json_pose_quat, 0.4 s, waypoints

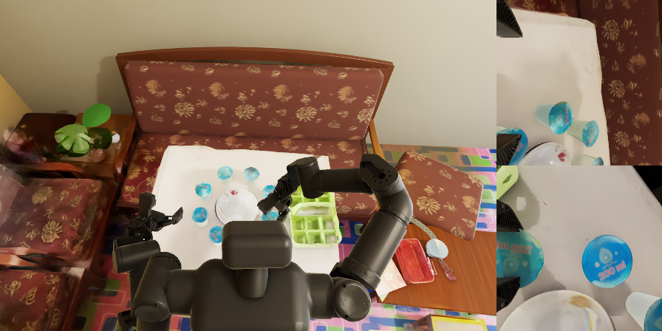R 366 -72 75, -18 19 -96, 70 71 0, 53. L 375 328 150, 78 -23 -58, -26 -96 3, 108. Camera -140 2 1232, 55 2 -84, 4 -100 0
{"right": {"position": [0.366, -0.072, 0.075], "rotation": [0.122, -0.377, -0.917, -0.052], "gripper": 0.053}, "left": {"position": [0.375, 0.328, 0.150], "rotation": [0.072, 0.882, -0.112, 0.452], "gripper": 0.108}}

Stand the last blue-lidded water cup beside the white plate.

{"right": {"position": [0.366, -0.073, 0.071], "rotation": [0.120, -0.380, -0.916, -0.050], "gripper": 0.070}}
